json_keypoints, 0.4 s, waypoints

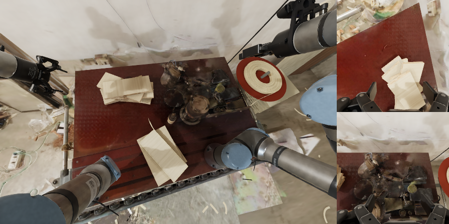R 374 -430 436, 49 0 -87, -1 -100 0, 88. L 494 346 255, 21 -35 -92, 85 -39 34, 87. Camera 97 5 776, 30 -18 -94, -22 -97 11
{"right": {"points": [315.0, -429.2, 540.1, 374.2, -375.7, 435.6, 373.6, -483.3, 435.6]}, "left": {"points": [469.4, 387.0, 364.4, 540.0, 324.5, 272.9, 448.8, 366.6, 236.3]}}

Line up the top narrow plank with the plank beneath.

{"right": {"points": [319.9, -425.2, 537.7, 379.4, -370.8, 433.7, 377.1, -478.3, 431.8]}, "left": {"points": [505.8, 323.9, 258.6, 560.8, 270.7, 151.8, 453.9, 267.8, 151.7]}}
